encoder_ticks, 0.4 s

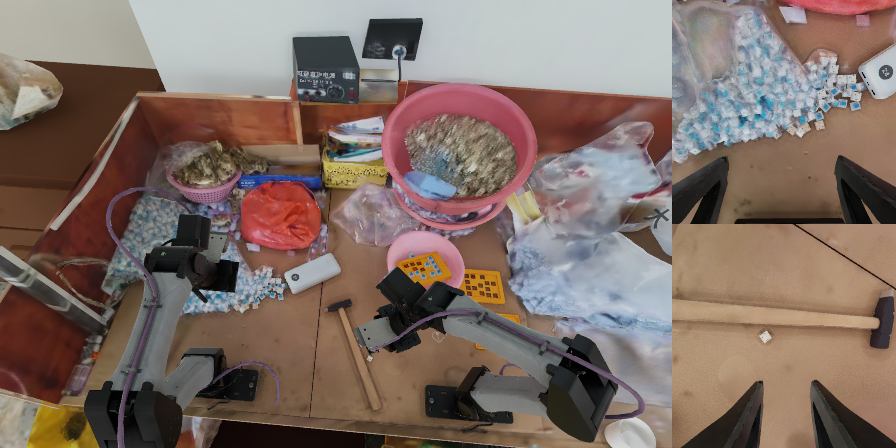R joints 51 72 46 -51 -14 -66, 117 -87 104, -5 34 -94, 88 46 12, 32. L joints 3 57 54 -68 1 3, 204 310 173, 33 0 -94, 0 -100 0, 71. Camera -156 23 981, 55 2 -83, 8 -100 2
2632,2865,2572,1472,1883,1300,32,2087,2695,2659,1279,2060,2087,71

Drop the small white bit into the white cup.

2621,2997,2496,1603,1758,1212,32,2087,2695,2659,1279,2060,2087,71
